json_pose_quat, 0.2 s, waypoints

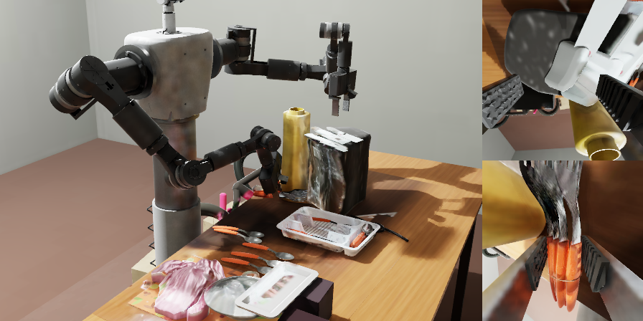R 313 207 58, 3 43 -90, 32 -86 -39, 35. L 459 398 352, -1 -2 -100, -1 -100 2, 80. Camera 1299 -1473 894, -53 78 -34, 83 56 0
{"right": {"position": [0.313, 0.207, 0.058], "rotation": [0.213, -0.963, -0.155, -0.051], "gripper": 0.035}, "left": {"position": [0.459, 0.398, 0.352], "rotation": [0.009, 1.000, -0.003, -0.003], "gripper": 0.080}}

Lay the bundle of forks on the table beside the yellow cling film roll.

{"right": {"position": [0.312, 0.204, 0.030], "rotation": [0.209, -0.965, -0.152, -0.049], "gripper": 0.047}, "left": {"position": [0.459, 0.398, 0.350]}}
